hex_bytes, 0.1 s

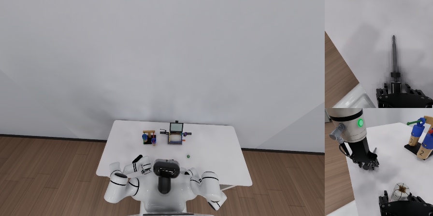R 1 1238 318, -62 71 34, 49 0 87, 51. L -153 1261 295, -13 98 12, 67 0 74, 48. Camera 1281, 0 78 63, 100 0 0

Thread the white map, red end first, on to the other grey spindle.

7FB7FD8017F57FF809D6E7FA8038008037FA7F9F09
